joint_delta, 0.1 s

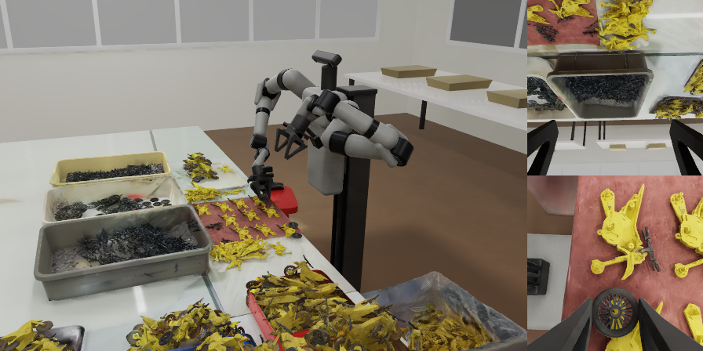R joints -38 74 -86 -126 9 8 -22, 222 -75 40, 1 63 -77, 100 3 3, 37. L joints 52 81 115 -139 22 -68 -90, 274 252 337, 56 2 -83, 0 100 2, 89. Camera 854 1709 825, -31 -89 -34, -94 33 0

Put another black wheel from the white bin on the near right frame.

R505490505512497498497495
